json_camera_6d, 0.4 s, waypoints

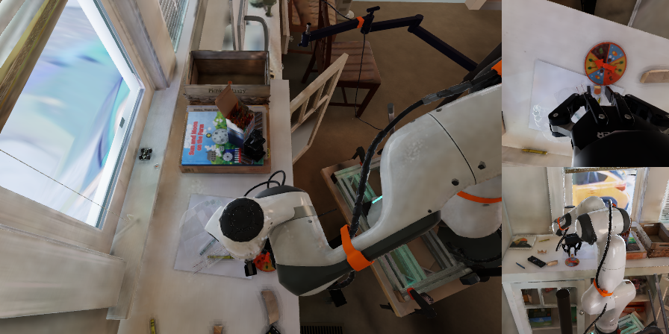R -10 234 687, 2 45 89, 19 88 -44, 39. Camera 744, 0 -45 -89
{"arm": {"position": [-0.010, 0.234, 0.687], "rotation": [0.981, -0.183, 0.069, 0.194, 0.876, -0.441], "gripper": 0.039}}

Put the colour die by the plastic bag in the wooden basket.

{"arm": {"position": [-0.012, 0.235, 0.690], "rotation": [0.978, -0.188, 0.092, 0.210, 0.872, -0.442], "gripper": 0.039}}
